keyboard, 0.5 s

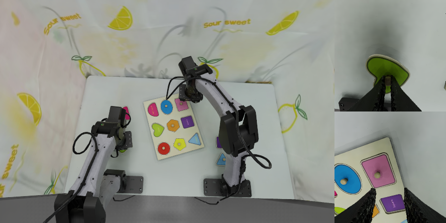R 112 834 382, -3 100 8, 100 4 -6, 41. L -175 844 169, 0 100 3, 99 0 14, 10. Camera 910, 2 93 36, 100 -2 0

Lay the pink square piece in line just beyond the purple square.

R> a11 f8 w12 q1 L> a11 f9 s6 x10
